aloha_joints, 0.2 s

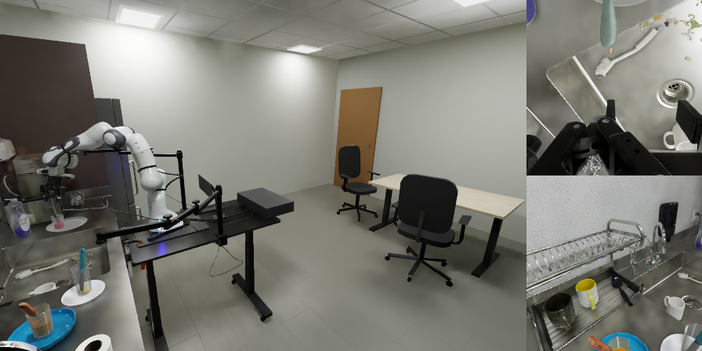R joints -27 18 -8 -108 24 130 -113, 563 -333 422, 25 15 -96, -86 48 -15, 60. Camera 267 1637 984, -54 -80 -26, -83 56 0
[-0.476, 0.307, -0.148, -1.886, 0.412, 2.268, -1.970, 0.68]

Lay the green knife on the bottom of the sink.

[-0.633, 0.502, -0.136, -1.608, 0.511, 2.092, -2.160, 0.68]
